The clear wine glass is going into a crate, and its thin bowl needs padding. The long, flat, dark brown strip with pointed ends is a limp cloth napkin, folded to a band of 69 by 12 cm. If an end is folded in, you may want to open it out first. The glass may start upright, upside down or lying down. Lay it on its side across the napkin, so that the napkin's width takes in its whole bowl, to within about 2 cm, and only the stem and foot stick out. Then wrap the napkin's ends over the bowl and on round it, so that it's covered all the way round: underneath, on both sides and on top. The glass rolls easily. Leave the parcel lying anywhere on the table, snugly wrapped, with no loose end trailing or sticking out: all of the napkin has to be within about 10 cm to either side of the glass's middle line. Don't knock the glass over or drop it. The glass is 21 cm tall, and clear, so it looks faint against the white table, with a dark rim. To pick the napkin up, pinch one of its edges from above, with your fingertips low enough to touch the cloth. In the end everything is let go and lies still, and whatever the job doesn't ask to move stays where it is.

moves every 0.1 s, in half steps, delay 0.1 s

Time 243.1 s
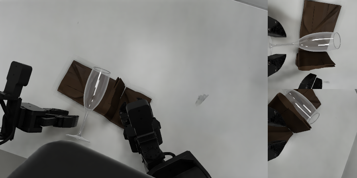C579 R496718283479574564595500531030e545644172 L453718272560580506577444468038e409636199

L493506487495488497500
L496504491496490499500
L497502495e488492495
Le484494500
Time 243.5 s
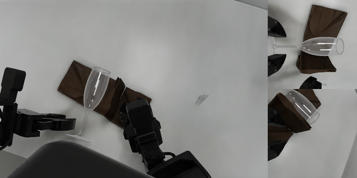C579 R496718283479574564595500531030e545644172 L453719270561579508578442475038e410635197

L492500500
hold
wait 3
R499526502498496499500 L517520504
R497548503498494499500 L532536504
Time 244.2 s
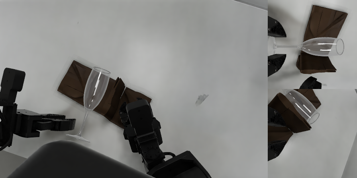C579 R495719283479574564595500531030e546644173 L452719270560580508579443475038e409635198

R499540504 L536530505501500498500
R497532505500496500500e517506520 L530524505501500498494e489502513
R495528505e520506524 L526524504501500498494e479502515
R503528505 L519524503500502500495
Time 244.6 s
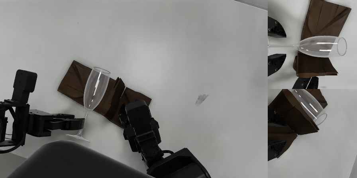C579 R495728283477575562594500534030e547645176 L458726271561579509578443475035e410636200

R501520504 L519518502
R499516502 L518512506
R497510505 L515512502e482498511
R497508505e516502515 L513512503e474498513
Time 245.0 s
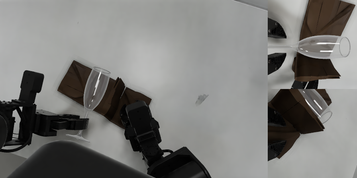C579 R495732283478575562594500534030e549646178 L461729272561579509578443475033e409637202

R499508504e518502516 L508512500
R501508506 L512510499
R500508502 L514508505
R500504502500498500470 L509506504502500500467e486498510
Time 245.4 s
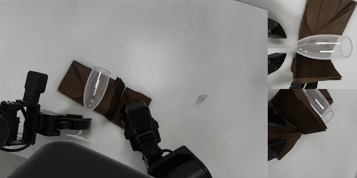C579 R495734283477575562594500534030e550646180 L462731272560579508578443475033e406637204

R499502502500498500470 L507502502501500498467e485496506
R500500502500498500479 L500502498500500500477
R500500500500500500492 L501502496498500500493
R500500500500500500492 L501502496498500500493
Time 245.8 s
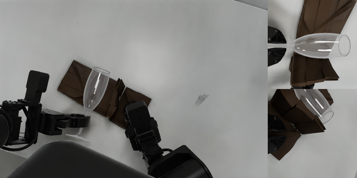C579 R495734283477575562594500535009e551646180 L463731272561579509578442474009e405637204

R500500500500500500492 L500502498500500500493
hold
hold
hold
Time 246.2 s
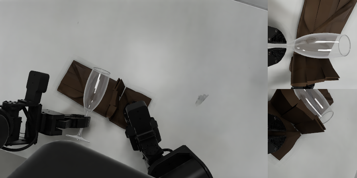C579 R495734283477575562594500535009e551646180 L463731272561579509578442475009e405637204

hold
R524488488
R550478475 L500500498
R545482481
R545488481502500501492 Le480494509
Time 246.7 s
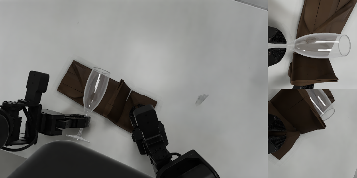C579 R500732280477575562594500535009e555644177 L463731272561579509578442475009e405637204

R553490473 Le474494511
R550498477
R546494478
R553492474
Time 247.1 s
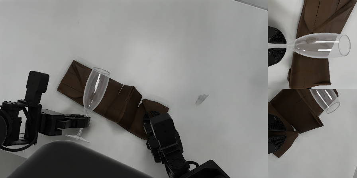C579 R509730276476574562593500535009e562640172 L463731272561579509578442474009e402636205

R551498479 Le478494512
R547498480 Le474492513
R553496474
R546502478
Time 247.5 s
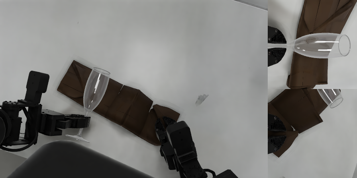C579 R519730271476574563593501535009e568636168 L463731272561579509578442474009e400635206

R541506482 L507474496498504500493
R546508478 L515450494498508500493
R543510481 L515458502502506500493e477492508
R524504488 L527480502502512500493e478500526
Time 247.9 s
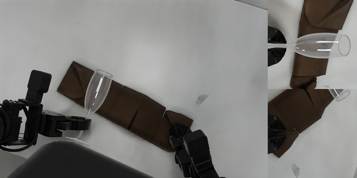C579 R529732266476574562594500535009e573632165 L465726271560579506577443472009e399635207

R515498494 L538494488500520500493
R517500494 L550490492500520498493
R513500495 L534492498501514498493
R515500492 L519492503501506498493
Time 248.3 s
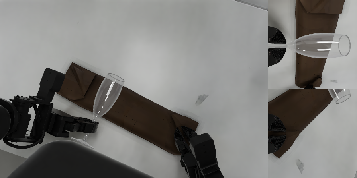C579 R531731265476574563594500535009e575630164 L470726268560580498575444465009e397636211

R518502491 L510494506
R519502493 L506494507
R512500497 L508492506
R512500497 L508492506
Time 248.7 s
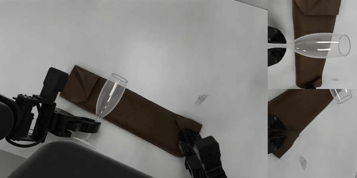C579 R534732263476574563594500535009e576629163 L471726268560580497574444463009e397636213

R513500495 L508494506e488496509
R515502494 L503496505e488496509
R515500494
R512500497
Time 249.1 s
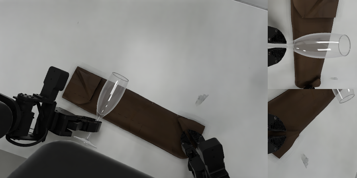C579 R536732262476574563594500535009e577628163 L471725269560580498574443463009e396636214

R506500499
hold
hold
hold
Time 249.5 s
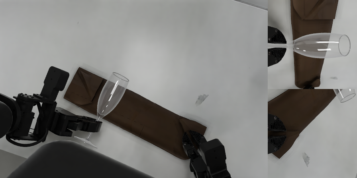C579 R537732262476574562594500535009e578627162 L472725268560580498574443463009e396636214

hold
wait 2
L497510497
L496518493
L495520489500498498493
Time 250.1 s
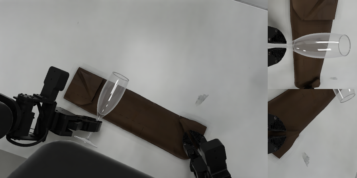C579 R537732262476574563594500535009e578627162 L472726269561580498574443463009e396636214

L498516490
L496516491
L499510494
L499510496
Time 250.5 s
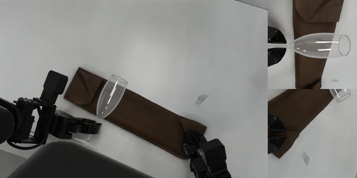C579 R537732262476574563594500535009e578627162 L471729267561579499573443464009e395636213

L500512498
L500512500
L500506502
L498504500
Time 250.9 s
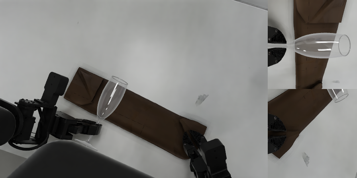C579 R537732262476574563594500535009e578627162 L471731267562579498573442464009e395636214

L498502500500500502525
L498502500500500502525
L500500500500500500521
L500500500500500500508
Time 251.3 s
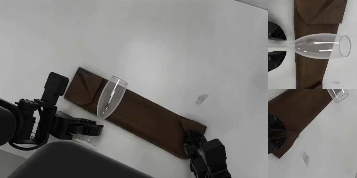C579 R537732262476574563594500535009e578627162 L471731267561579499574443464027e395636214

hold
hold
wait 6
L475460500
L449420500
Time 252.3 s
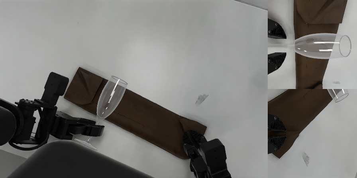C579 R537732262476574563594500535009e578627162 L470728266562579498573442464031e393634214

L441424510506512501500
L454444513510526500500
L477470516512534497500
L492492516514536497500
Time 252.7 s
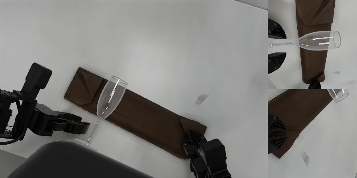C579 R537732262476574563594500535009e578627162 L461716269562579493566444450031e384628218

L502502516514536497500
L501502514512538497500
L502502516511538495500
L502502516513536495500
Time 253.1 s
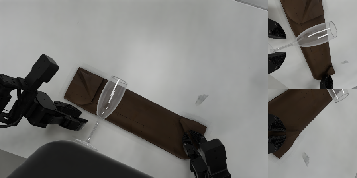C579 R537732262476574563594500535009e578627162 L462716273561578485548448430031e377625231

L501504514514536497500
L501502514512538497500
L502502516514538497500
L500502518514536497500
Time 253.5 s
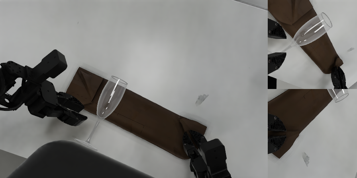C579 R537732262476574563594500535009e578627162 L462717276558578477527455415031e375622243

L501502514512536497500
L500502516512538497500
L500502516514538497500
L500504518514536497500
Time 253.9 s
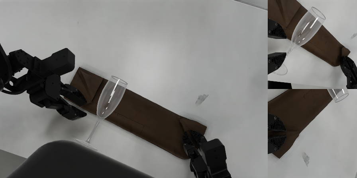C579 R537732262476574563594500535009e578627162 L462717279553579470505462408031e376621251

L500502516512536497500
L500502516512536497500
L498502519514536497500
L498504517514536497500
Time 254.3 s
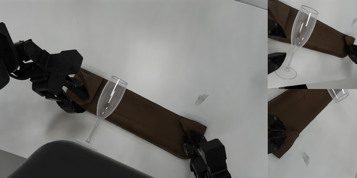C579 R537732262476574563594500535009e578627162 L462718283546581464476472407031e378622258

L498502517512536497500
L500502516512536497500
L502502518511536495500
L500502516511536495500
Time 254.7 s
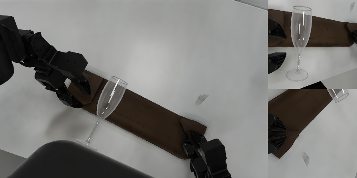C579 R537732262476574563594500535009e578627162 L462718286539583461455480413031e381622262

L498504519514536497500
L500504518514536497500
L502502518512536497500
L500502518512536497500
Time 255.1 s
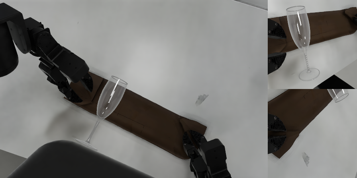C579 R537732262476574563594500535009e578627162 L462719290529587460431490429031e385623267

L500502516512534497500
L499502515510530498500
L499500511508524498500
L499502513508524498500
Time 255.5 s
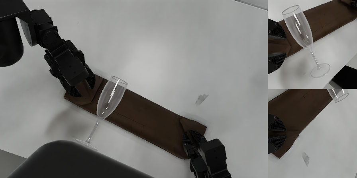C579 R537732262476574563594500535009e578627162 L462719293523589461418496443031e388624271

L499502513508526498500
L499502511508522498500
L497500505504512499500
hold
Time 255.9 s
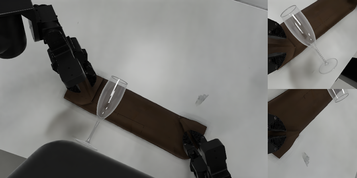C579 R537732262476574563594500535009e578627162 L462719295518591462410501457031e390625273

hold
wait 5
L498522500
L498540500500498502500
L496544501
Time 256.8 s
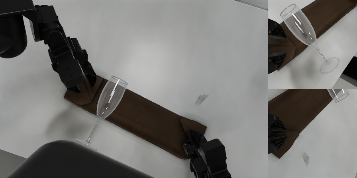C579 R537732262476574563594500535009e578627162 L462723295518591462410500457031e392626274

L496536501498498500500
L497526503
L499520502
L500518502
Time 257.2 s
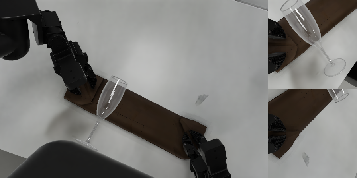C579 R537732262476574563594500535009e578627162 L461729296518591462410499456031e395628274

L500516500
L500514500
L500514502
L500516502
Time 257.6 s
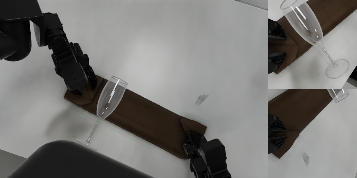C579 R537732262476574563594500535009e578627162 L461731295518590461410499456031e397629274

L499510502
L498504500500498500469
L498502500500498500469
L498502500500498502478
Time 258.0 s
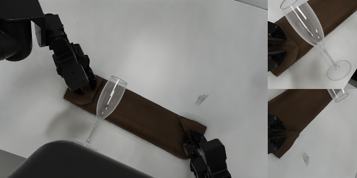C579 R537732262476574563594500535009e578627162 L462733296519590461410500456010e398629274

L496502499500498502491
L496502499500500500491
L498502500500500500491
hold
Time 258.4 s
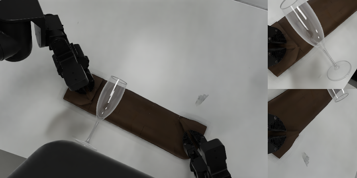C579 R537732262476574563594500535009e578627162 L461733295519590462410500456010e398629274

hold
hold
hold
hold
L483468508
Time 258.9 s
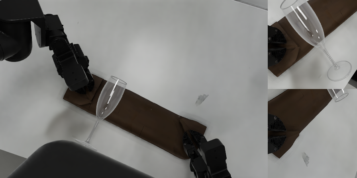C579 R537732262476574563594500535009e578627162 L461733296518590462410499456010e397629274

L469434516502500500491
L468416520505500505491
L473414515506500509491
L493410506507500511492
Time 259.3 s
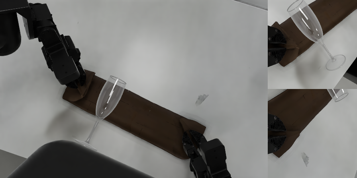C579 R537732262476574563594500535009e578627162 L456720298516592463410498456009e390623274

L505408497507500513492
L513442493505502505492
L507480496
hold
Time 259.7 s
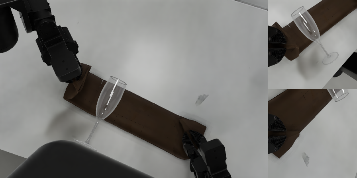C579 R537732262476574563594500535009e578627162 L456707299510594467411494455009e384618274

hold
hold
L525474486504500509492
L551448475509500518492
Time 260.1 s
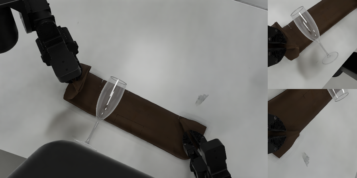C579 R537732262476574563594500535009e578627162 L456706299508594468411492455009e385619274

L577454462508502515492
L576476465507502513492
L558488469504502509492
L559502471504502507492e550518527
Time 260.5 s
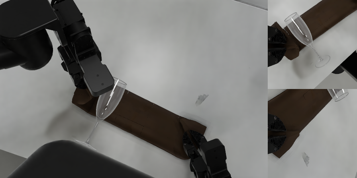C579 R537732262476574563594500535009e578627162 L469699292495596473413483454009e394625276

L559516473504502509492e559516531
L551516475503504505492
L540526478501502504492
L533536484501500506492
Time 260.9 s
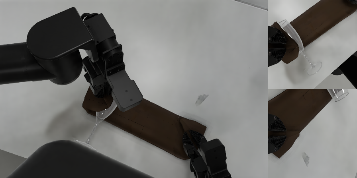C579 R537732262476574563594500535009e578627162 L478702288491597476413481454009e402629279

L525528486e530500519
L516526490e518492522
L510528500
L511528493
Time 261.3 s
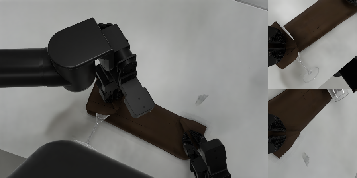C579 R537732262476574563594500535009e578627162 L482709286489597476414479453009e408630281

L507516496
L507514494
L507516494e508492515
L506516492e508490517
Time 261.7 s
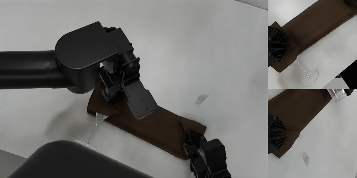C579 R537732262476574563594500535009e578627162 L484712285489597476414479453009e410631281

L504512501
L504514499
L507514496
L505510497
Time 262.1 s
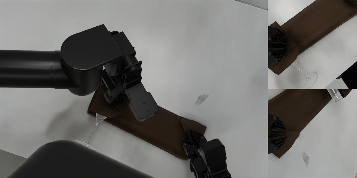C579 R537732262476574563594500535009e578627162 L485715285489597476414479453009e411630282

L503506495
L501504496e502494508
L501504496e502494508
hold
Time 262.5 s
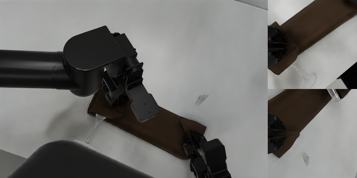C579 R537732262476574563594500535009e578627162 L485716284489597476414479454009e412630283

hold
hold
hold
L500500500500500500522
L500500500500500500522
